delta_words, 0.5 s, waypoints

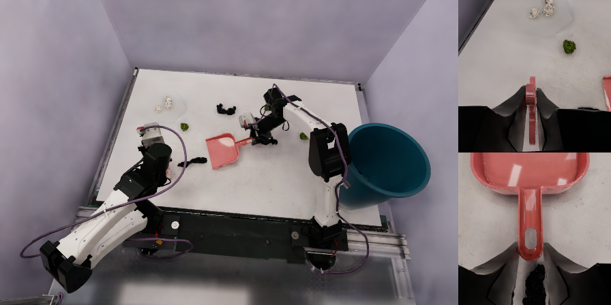R 106 886 517, -67 73 -12, -22 -3 98, 26. L -243 767 420, -24 33 91, 97 -1 25, 8. Camera 947, 1 89 46, 100 -1 0

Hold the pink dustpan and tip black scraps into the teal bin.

R right 2 down 12 tipnear 3 tipleft 2 close 26 L up 1 tipaway 1 tipright 1 close 7
